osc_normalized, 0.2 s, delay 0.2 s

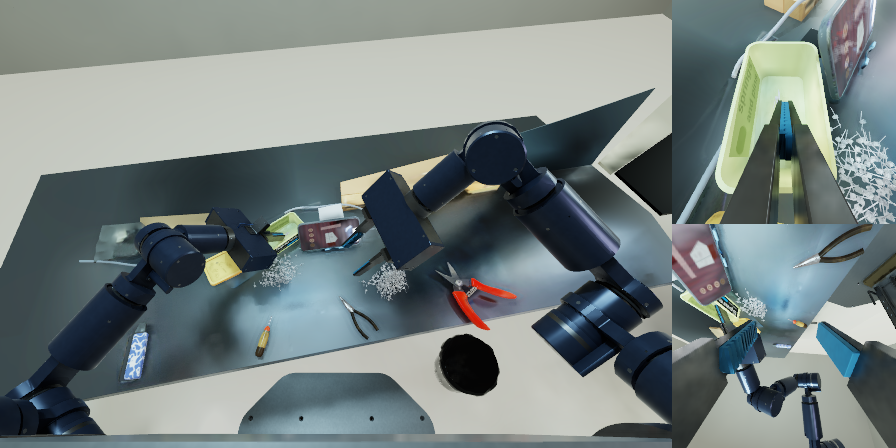R 437 -35 164, -21 61 -76, -94 -33 -1, 57. L 561 143 29, 45 -53 -72, -76 -65 0, 0. Base. Head 0 57. Camera 157 -1 720, 54 0 -84, 0 -100 0

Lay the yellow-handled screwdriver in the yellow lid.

[0.000, 0.000, 0.000, 0.000, 0.000, 0.000, -0.23, -0.003, 0.001, -0.003, 0.000, 0.000, 0.000, 0.75, 0.000, 0.000, 0.000, 0.000, 0.000]
